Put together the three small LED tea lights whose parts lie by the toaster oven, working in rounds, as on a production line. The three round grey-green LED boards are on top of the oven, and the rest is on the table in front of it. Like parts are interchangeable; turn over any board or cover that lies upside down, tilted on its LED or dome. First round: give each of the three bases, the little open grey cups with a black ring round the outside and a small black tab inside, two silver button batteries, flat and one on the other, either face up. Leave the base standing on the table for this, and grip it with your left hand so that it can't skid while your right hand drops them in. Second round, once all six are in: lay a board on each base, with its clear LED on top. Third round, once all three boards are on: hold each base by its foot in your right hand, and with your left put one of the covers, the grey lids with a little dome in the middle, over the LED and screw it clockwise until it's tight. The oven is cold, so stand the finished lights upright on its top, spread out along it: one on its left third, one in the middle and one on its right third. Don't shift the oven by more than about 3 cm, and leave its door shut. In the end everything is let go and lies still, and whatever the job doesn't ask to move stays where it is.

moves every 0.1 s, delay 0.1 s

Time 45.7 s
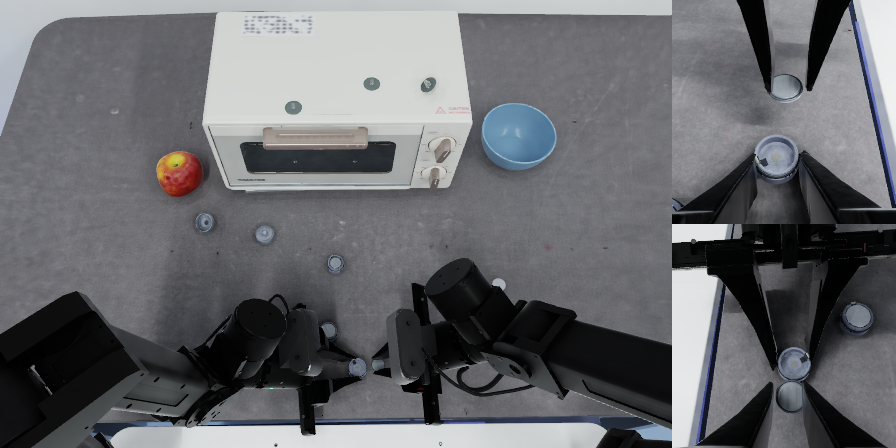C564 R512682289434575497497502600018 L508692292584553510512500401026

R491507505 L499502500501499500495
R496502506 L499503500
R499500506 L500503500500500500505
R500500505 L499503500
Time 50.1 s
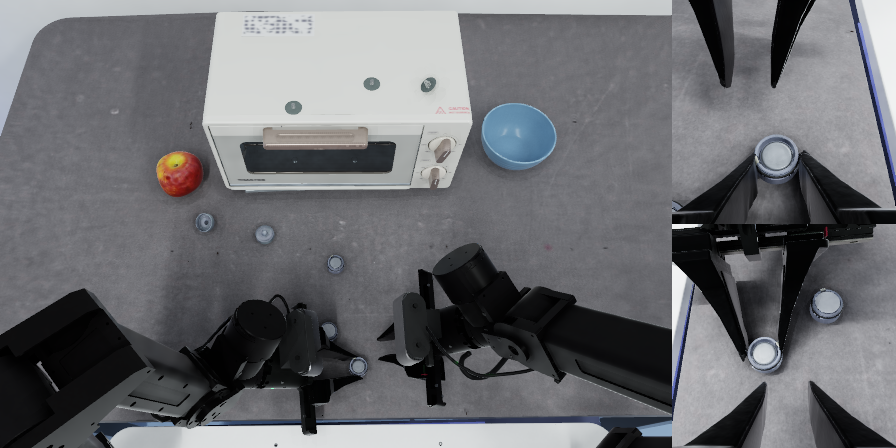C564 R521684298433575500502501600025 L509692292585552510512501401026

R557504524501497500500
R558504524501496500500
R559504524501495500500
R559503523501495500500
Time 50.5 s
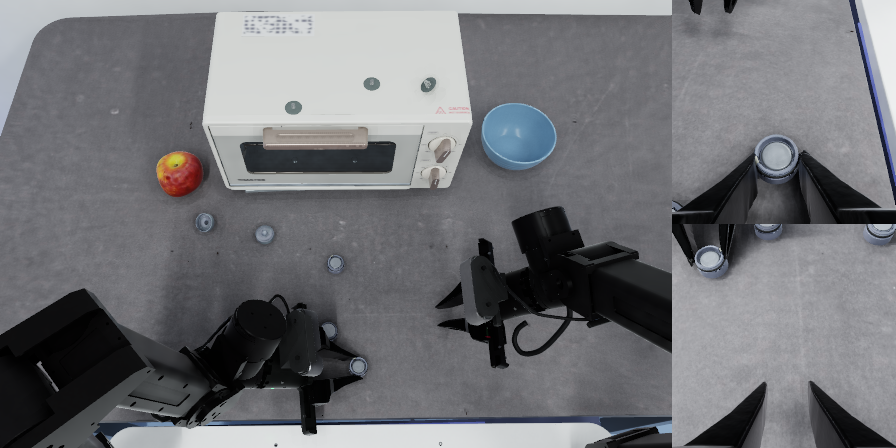C564 R544685311434575501503501600025 L509692292585552510512501401026

R554503520500495501505
R549502518500495501505
R534502510500496502500
R522501504499497501500
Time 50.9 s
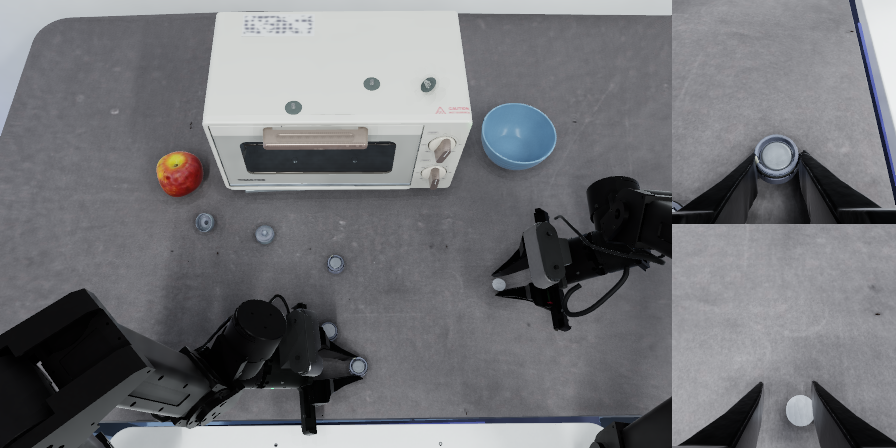C564 R564686321434575501502499600029 L509692292585552510512501401026

R508500499498497501500
R502500497
R499500494
R499500495
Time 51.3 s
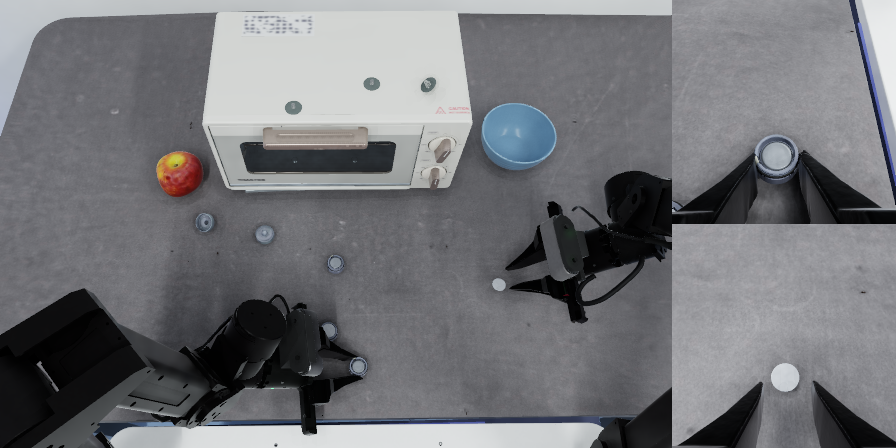C564 R566686322433574500500500600029 L509692292585552510512501401026

R499500495
R499500495
R500500497
R500501498
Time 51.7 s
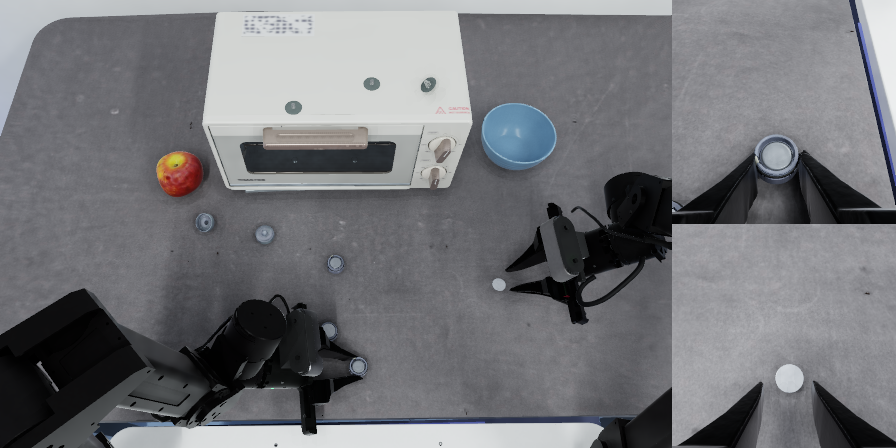C564 R566686322433574499499501600029 L509692292584552510512501401026

hold
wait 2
R497507500
R494513501
R492514502
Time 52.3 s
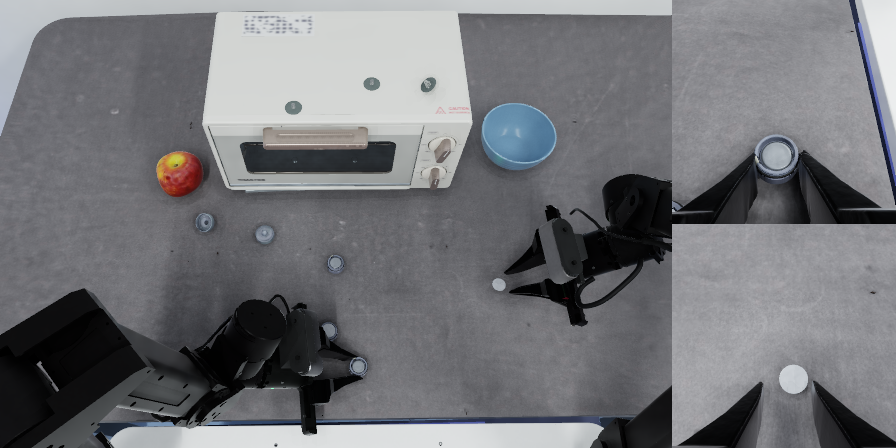C564 R565689321433574498498502600029 L509692292584552510512501401026

R492512503
R495506503
R498502502
R499501501501501500484
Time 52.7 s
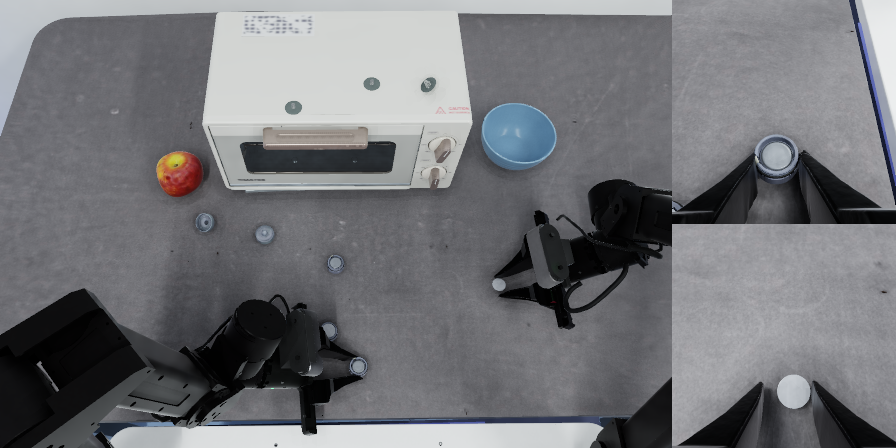C564 R563691321433574498498501600029 L509692292584552510512501401026

R499501501501501500484
R500501501500500499491
hold
hold
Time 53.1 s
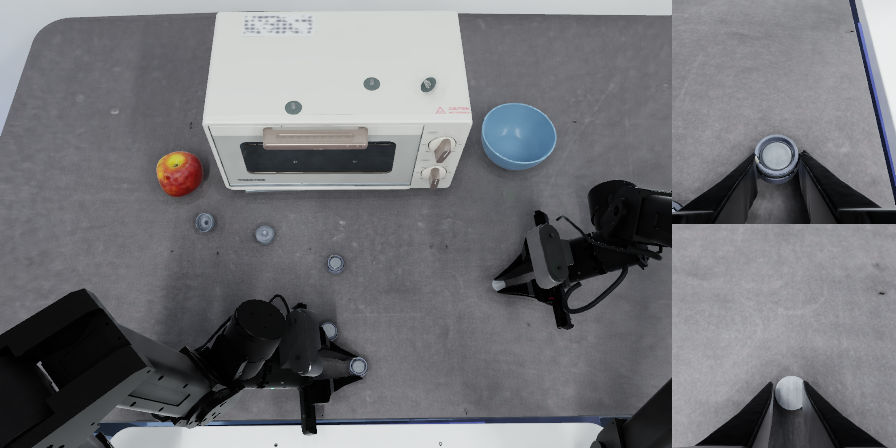C564 R563691321433574499499500600018 L509692292584552510512501401026

hold
R501501500500500500506
hold
R500493500
R500486500
R500487500
R499493500
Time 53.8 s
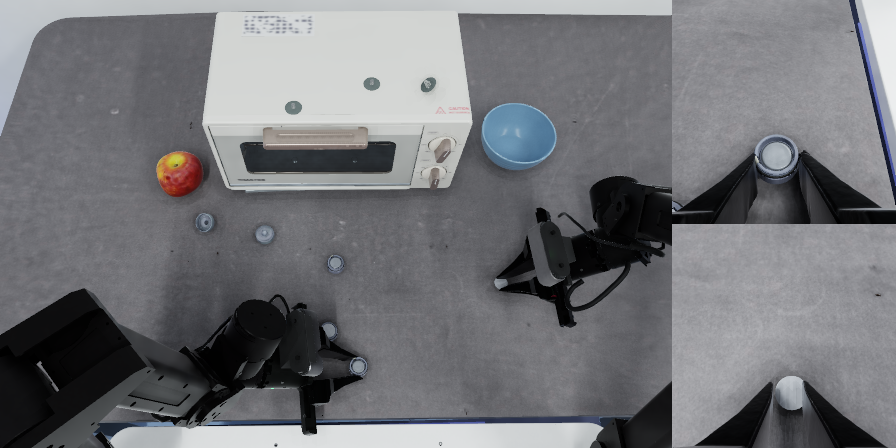C564 R563689322434575499499500600018 L509692292584552510512501401026

R498497499
R498497500
R499497500
R499497500
R499497500
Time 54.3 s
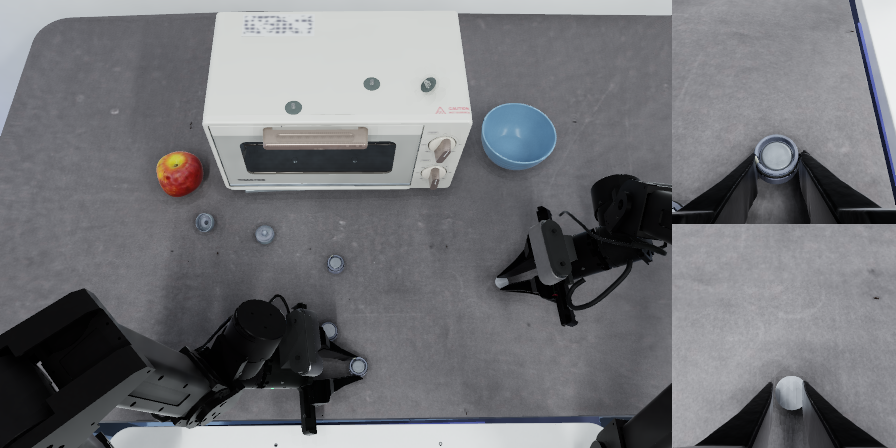C564 R563689321434575498499501600018 L509692292584552510512501401026

R499497501
R499498501
hold
hold
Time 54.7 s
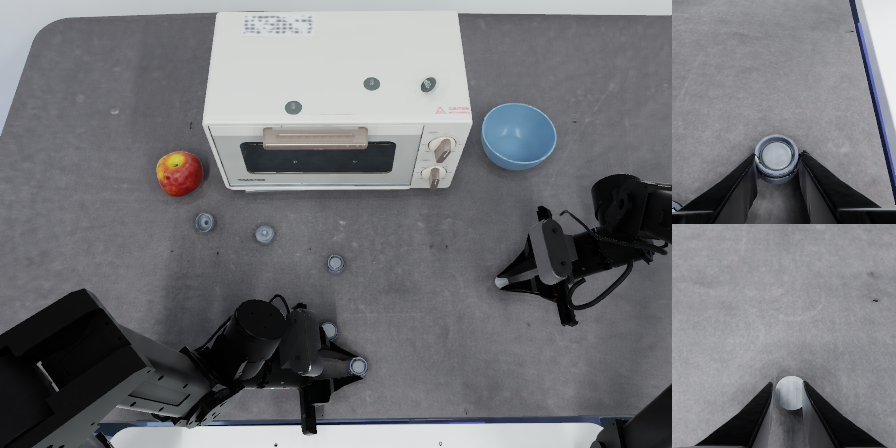C564 R563688321433574498499501600018 L509692292584552510512501401026

hold
hold
R492495495
R484491491
R474492486
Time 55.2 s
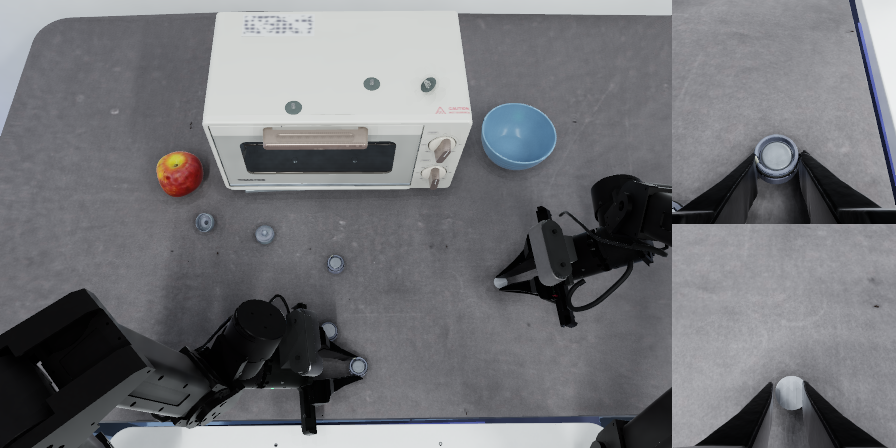C564 R561687320433574499498500600018 L509692292584552510512501401026

R470496484
R459496477
R449494473
R443493471
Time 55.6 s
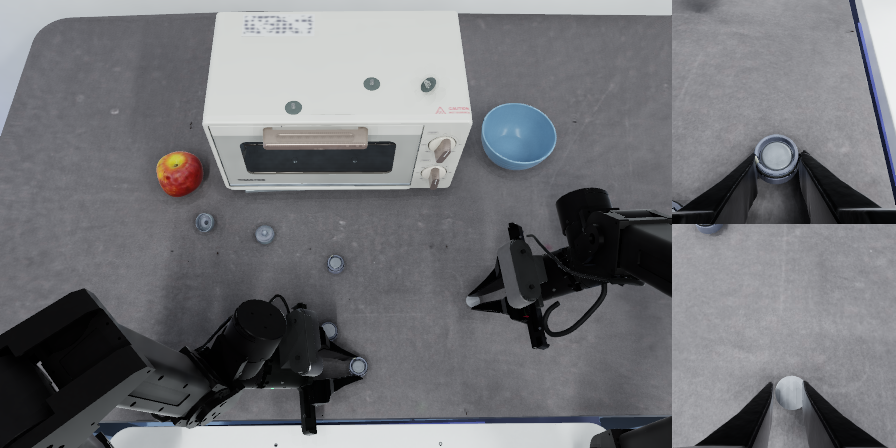C564 R545684309433574497496501600018 L509692292584552510512501401026

R443494471500504499500
R445494473500505498500
R446494476500505499500
R455497483501505499500
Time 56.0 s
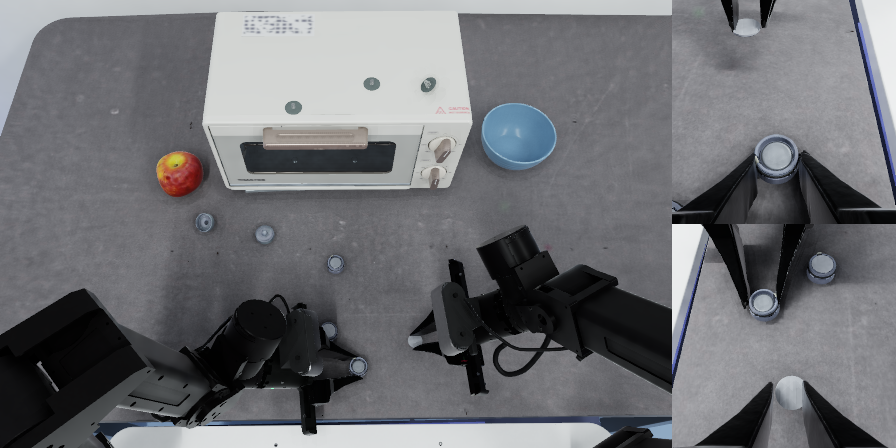C564 R523681295434575495495501600018 L509692292584552510512501401026

R463499488501505500500
R473505495501505500500
R480510500502504500500
R489507504503503500500
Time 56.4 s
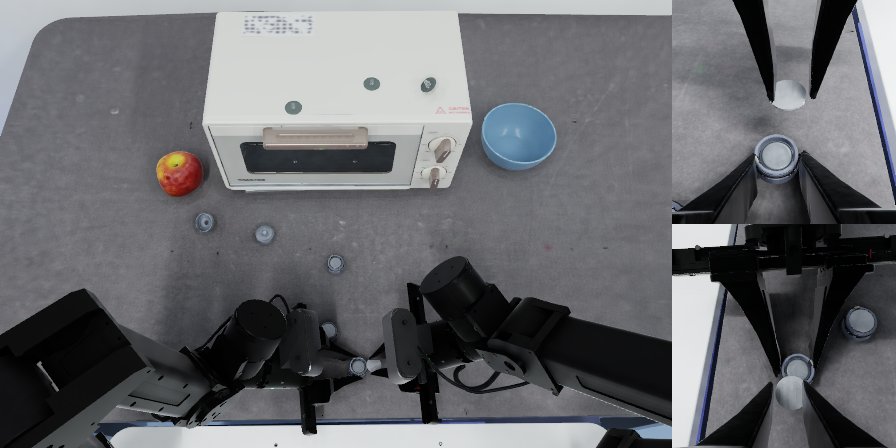C564 R513683289435576496497503600018 L509692292584552510512501401026

R494501506503502501500
R497498506503502501500
R498499505
R498499505
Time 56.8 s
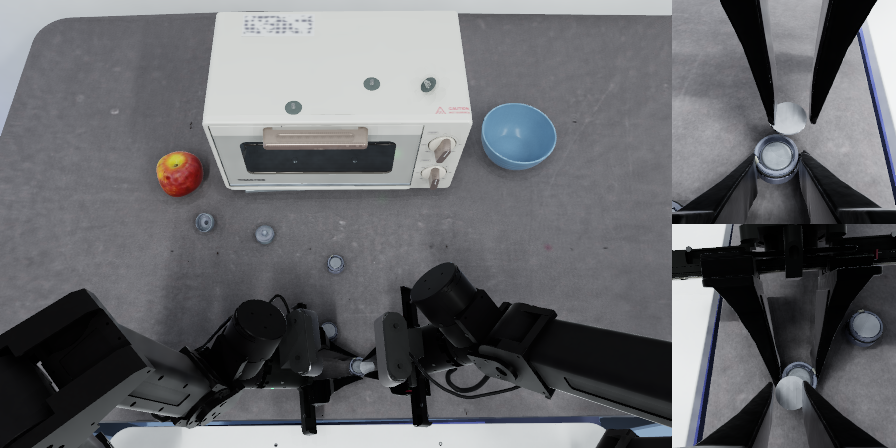C564 R512684289434575497498502600018 L509692292584553510512501401026

R498499505
R498499503
R499499502
hold
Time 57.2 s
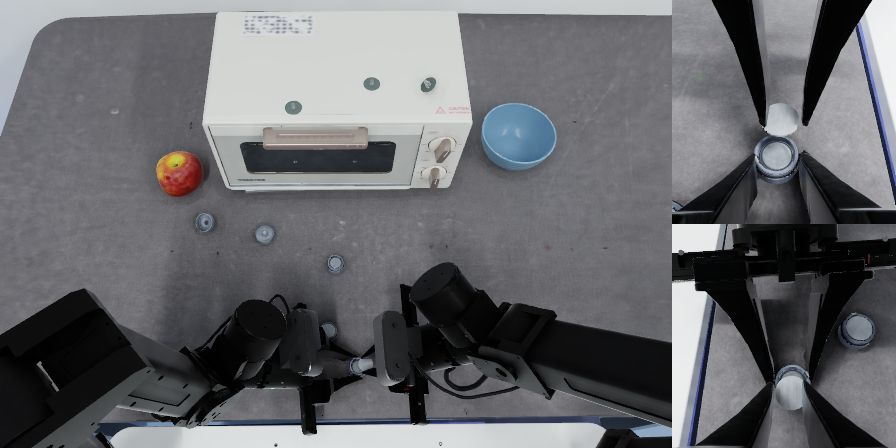C564 R511684290434575499499500600018 L509692292584553510512501401026

hold
R496503501
R492506502
R493508501
R494507502
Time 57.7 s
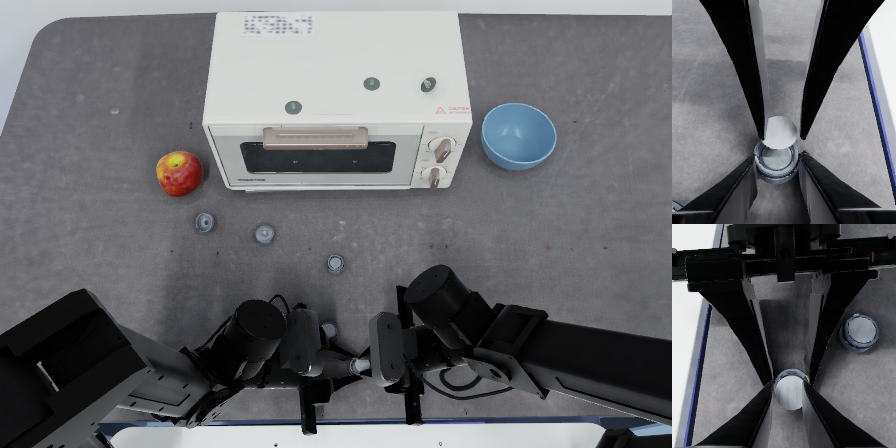C564 R509686291434575499499500600018 L509692292584553510512501401026

R497504501
hold
hold
hold
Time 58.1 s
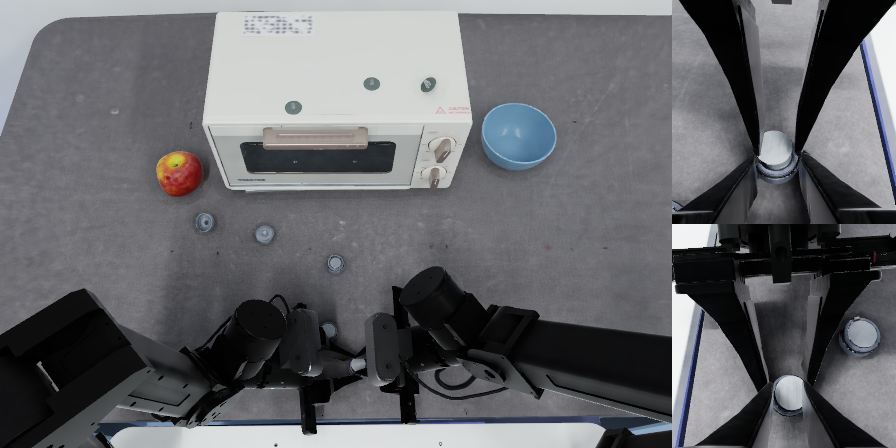C564 R509687291434575500499500600018 L509692292584553510512501401026

hold
hold
R500500500499500500514
R500500500499500500507
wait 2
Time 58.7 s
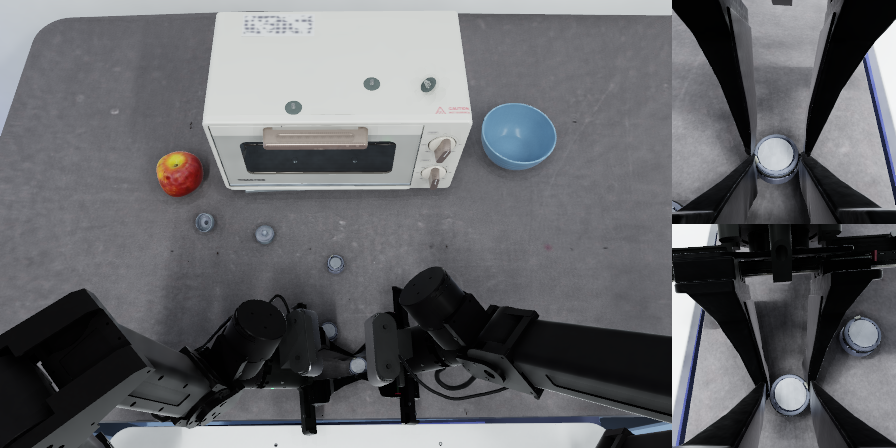C564 R509687291434575500499500600025 L509692292584553510512501401026

hold
hold
hold
R503492500
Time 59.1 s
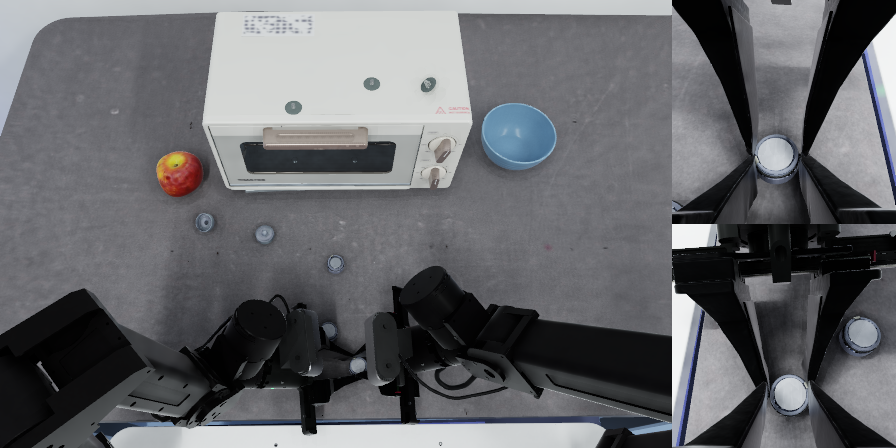C564 R509687291434575499499500600025 L509692292584553510512501401026

R507485500
R505488499
R503497498
hold
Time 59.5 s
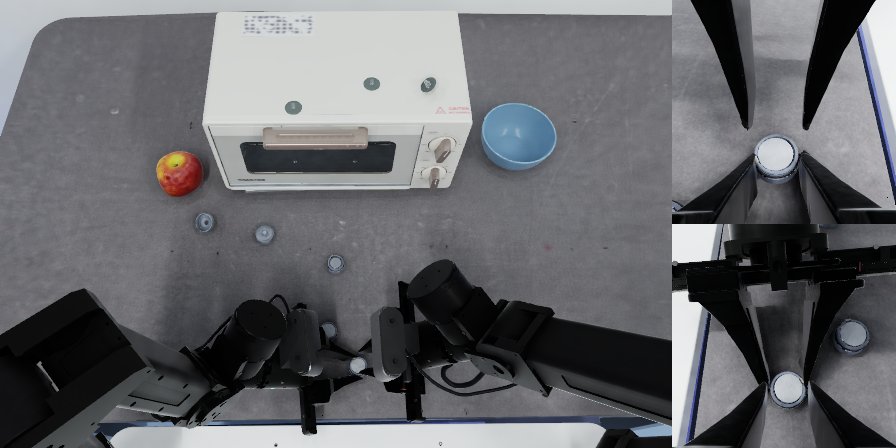C564 R510683291434575499500501600025 L509692292584553510512501401026

hold
hold
R497492508501499501500 L500500500500500500516
R493484517501500502500 L500500500500500500516
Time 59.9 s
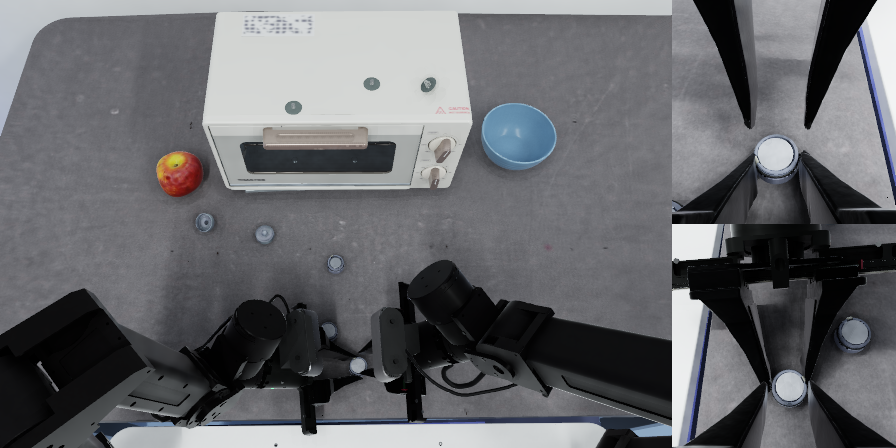C564 R510682292434575499500501600025 L509692292584553511512501401031

R488471531502501503500 L495492499500500500509
R487463538501501504500 L491484497
R488458543501501504500 L488472501499500500500
R490458544500501503500 L490460507501500498500
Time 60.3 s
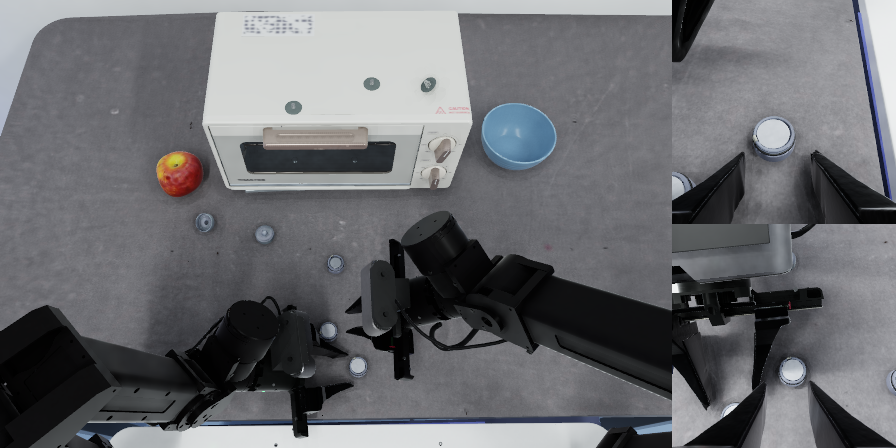C564 R504668307429571503503498600025 L504689292581557512515500401040

R495458545500501502500 L491454513500498499500
R499458546500502502500 L491453517499497500500
R506460547500502502500 L490449525498495501494
R511462547500502502500 L489445531498494501494
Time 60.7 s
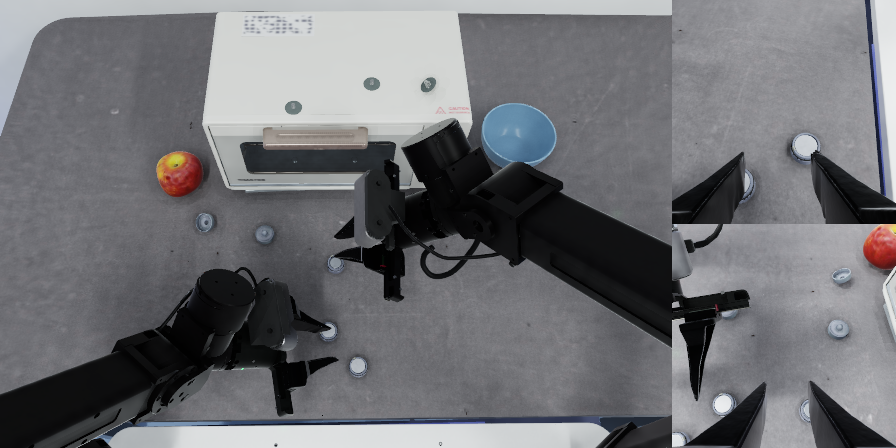C564 R502650327426567507506497600025 L498673300578560518523500403038

R518466548499503502504 L489446542499495501494
R523468547499503501500 L490449549500496501500
R531474547499504501500 L491455553500494501494
R536479546498504501500 L492458553499492502495
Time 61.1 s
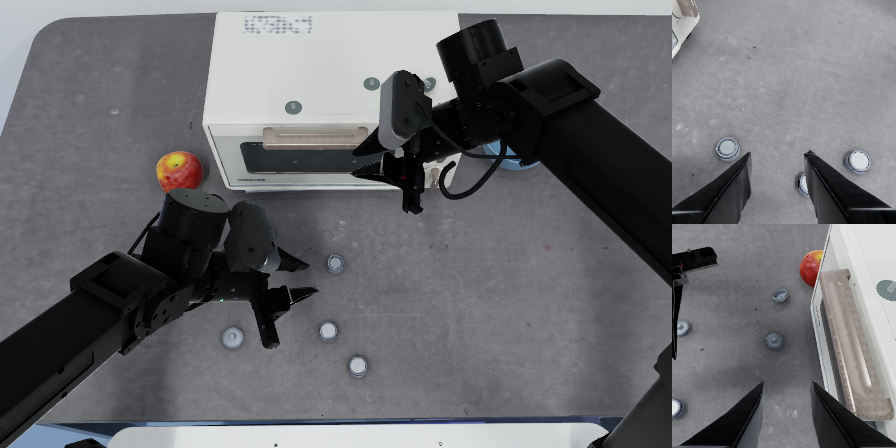C564 R510636348425565512512496599028 L492656319572565525534498406031

R543488544497504500500 L493459558499490503493
R547496541497504500500 L492460563500488504495
R547503534496504500500 L492462564501488504493
R544507529495504500500 L492464564500489503495
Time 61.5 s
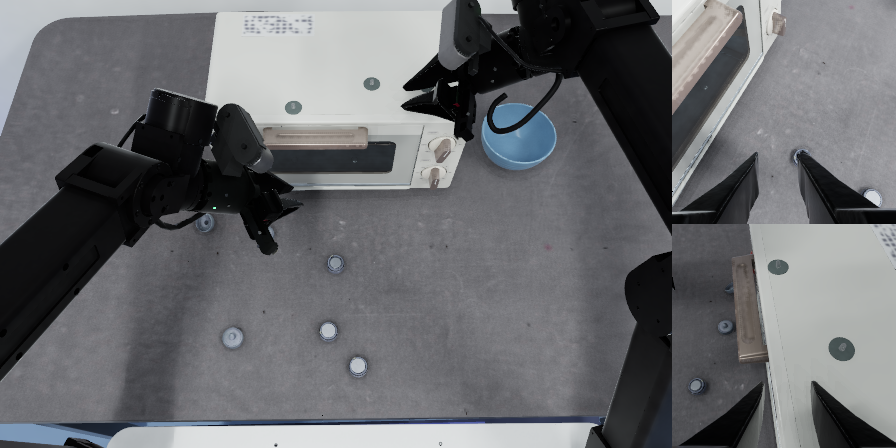C564 R528632366426565517520497598028 L487644342561572533549499413022

R531508519496503501500 L494469557500490502495
R521507511496502501500 L495473550500492501500
R508503504 L498478535501495500500
R501503500 L500483523501497499500
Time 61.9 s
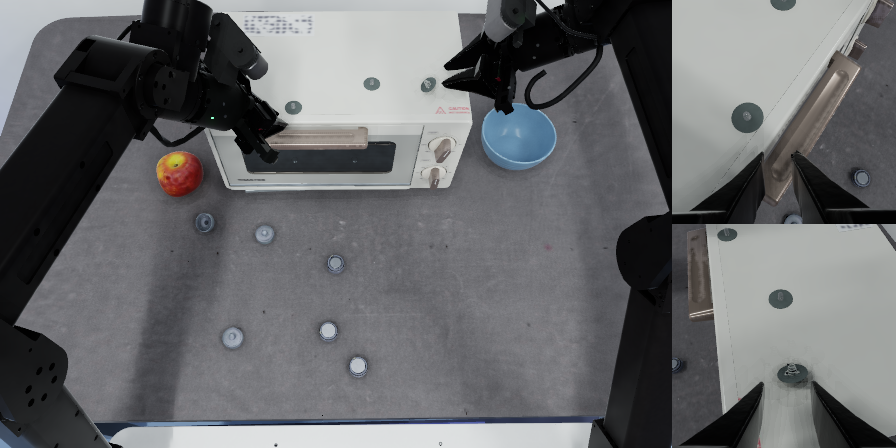C564 R538634373426565518525501597028 L482637361552577538559500419018

R498503499 L502487512502499498500
R498503499 L504489506503500497500
R498503499 L505489504503501496500
R498503499 L506489505504501496500
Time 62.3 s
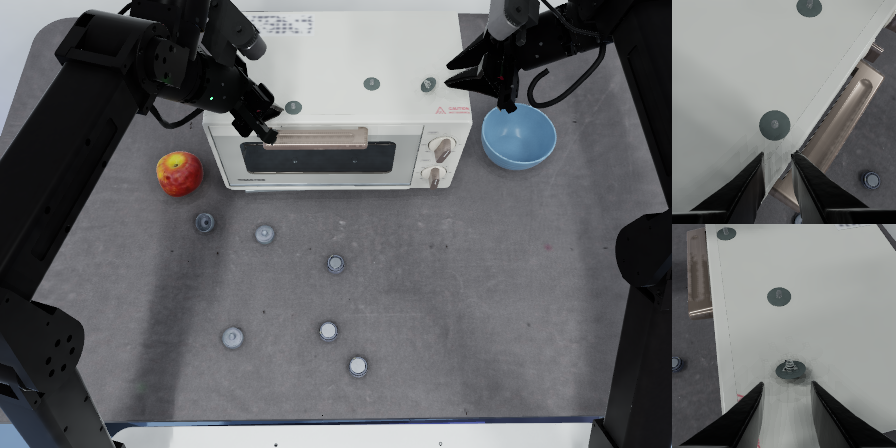C564 R538634373426565518524501597028 L482637363550578538560500420018

R498503499 L506488505504501496500
R499502499 L506488505504501496500
L505490504503501496500
L504494502502501497500
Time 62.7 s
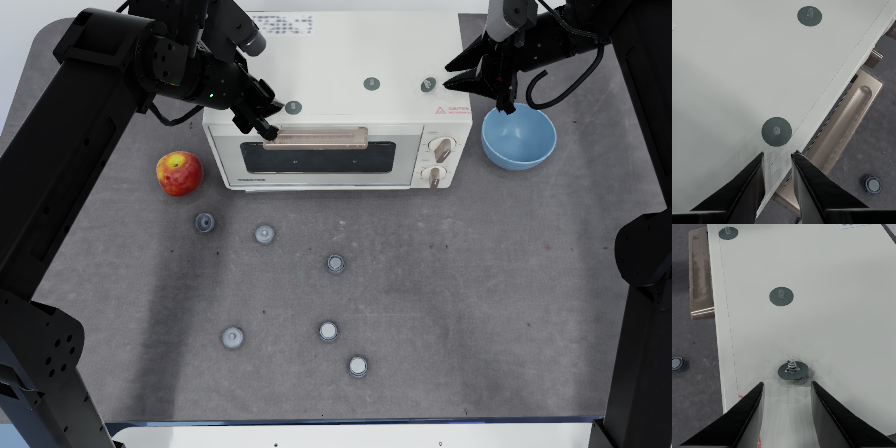C564 R538634373426565517524502597028 L482635364551577539560501420018

L502496501
L501498501
hold
hold
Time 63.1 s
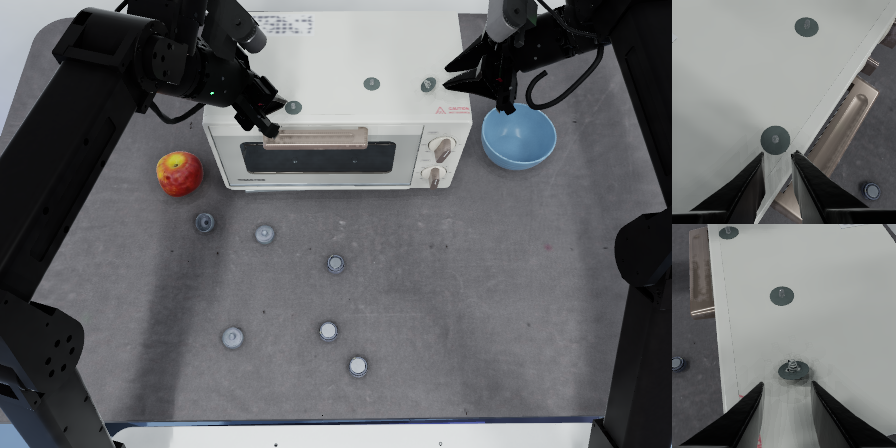C564 R538634372426565517524502597029 L483634364553575540560500420018

R496506502501503500500 L503506503
R491512504501507500500 L507512506
R489510507502507499500 L509516507
R491505509503505499500 L510517506
R493505508502503499500 L508514505
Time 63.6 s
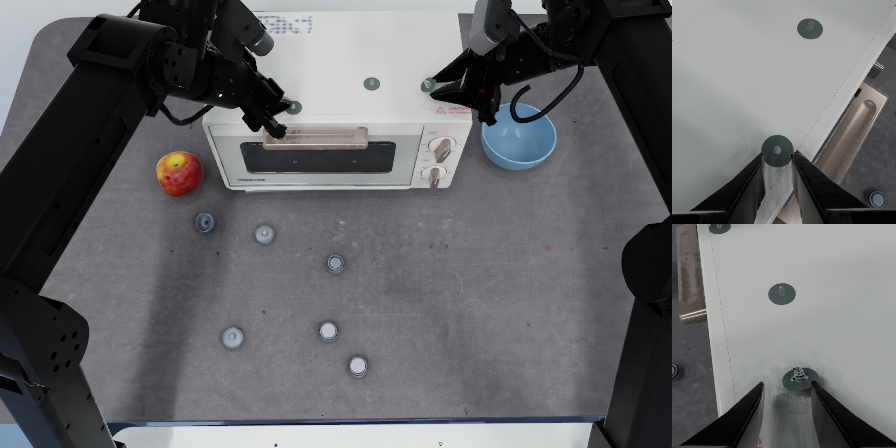C564 R534639372426565520528503596029 L485637366554575540559500419018

R494506507 L506512506
R497503505 L503509504
R500502504 L500506502
R502501503501501499489 L499504501500499502482
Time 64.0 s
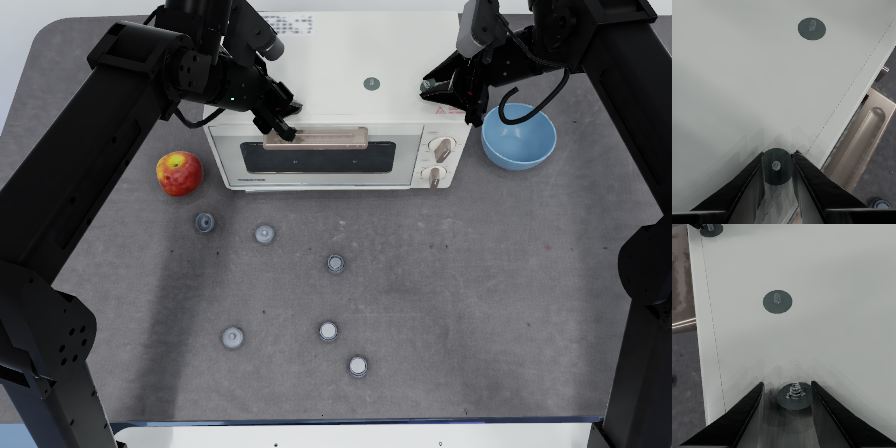C564 R531641374426564521529502596029 L487640368554574540559500419018

R502501503501501499489 L500503501500499502482
R502501503500501499494 L500503500499499501495
R502500503 L500503500
R502500502 L499503500
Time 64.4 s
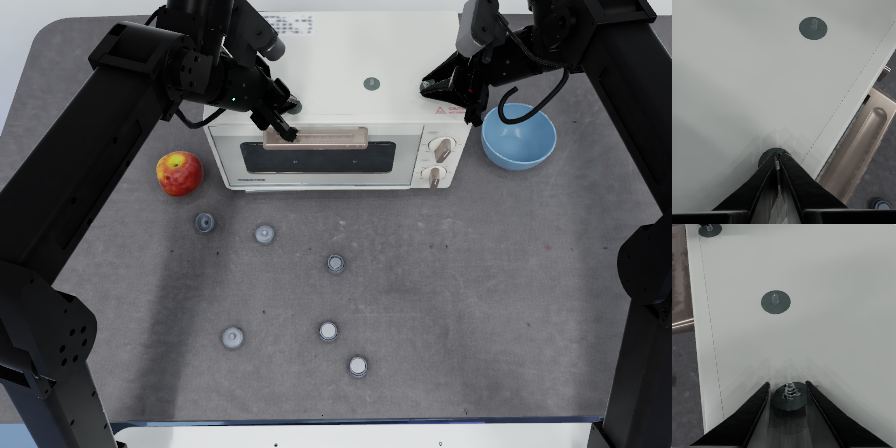C564 R531641374426564521529501596021 L488640368553575540560500420003

R502501501 L499503500
R502501500500501499507 L499502500
L499502500
L499502500
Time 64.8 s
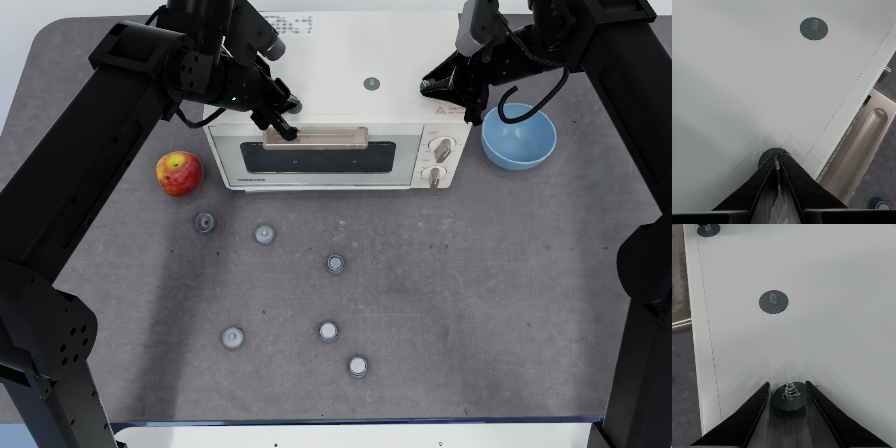C564 R531641374427564522529501596021 L488640368553575540560500420003

L499502500
L499502500
hold
hold
hold
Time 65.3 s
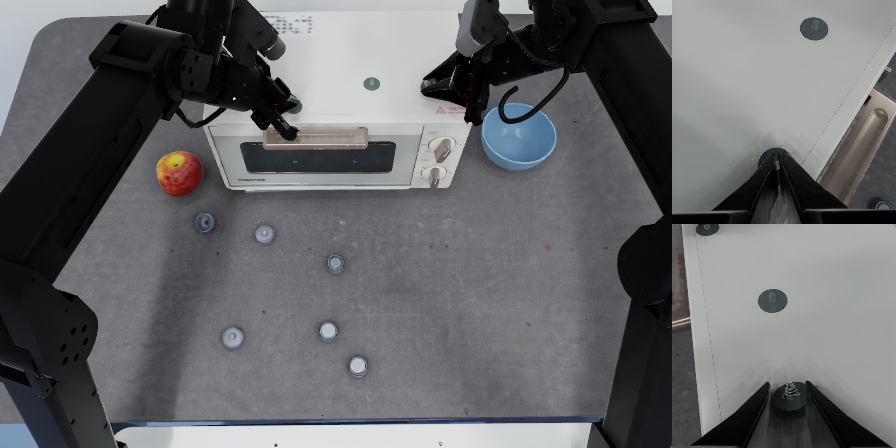C564 R532641374427565522530501595021 L488640368553575540560500420003

hold
L497492494
L495483488
L494483475501503499498
L497483467503506496498
L502490455504509494498
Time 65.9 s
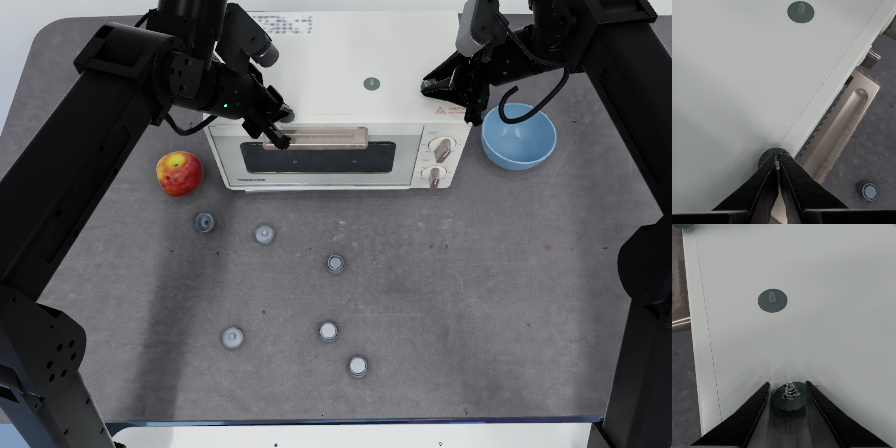C564 R532641374427565522530501595021 L485638359552577537559499419003

L506496446505511492498
L513503440506514491498
L517507440507515489498
L519513441507516489498
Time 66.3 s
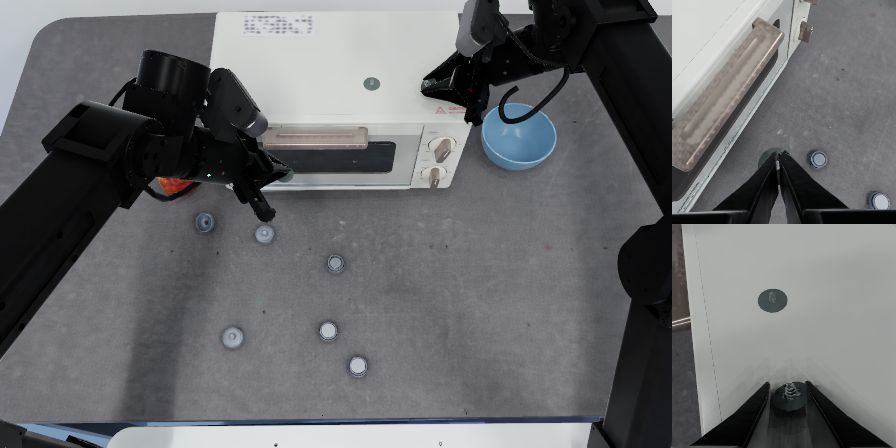C564 R532641374427565522530501595021 L487643336562572531547497412003

L518516443507516489498
L515524451506511491498
L512531458505507493498
L507538466503494499498
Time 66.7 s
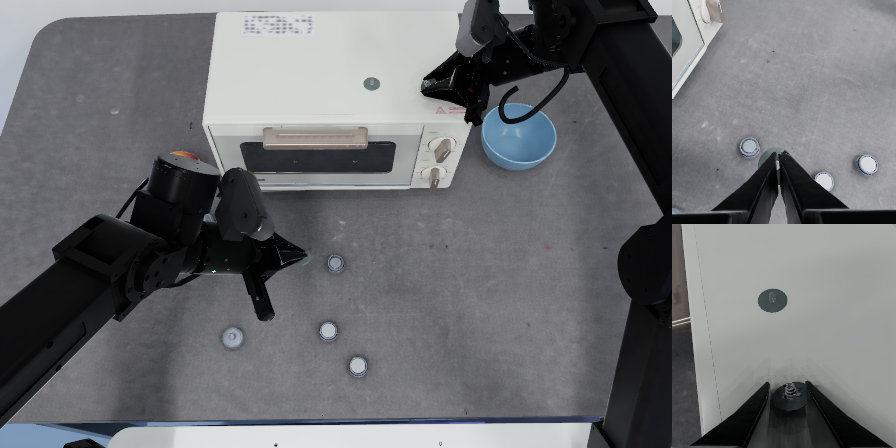C564 R532641374427565522530501595021 L491657314571567523534496406003

L504543472501483505498
L502542479501479506498
L501540483501480504498
L502526491502485501498
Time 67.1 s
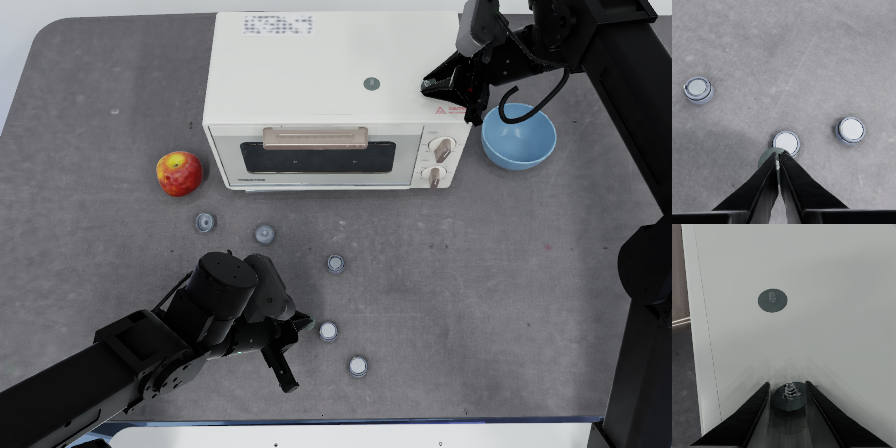C564 R532641374427565522530501595021 L491678302556575534552500415003

L504514496502489499498
L506500502503494497498
L505494503502498496498
L505491504502500496498
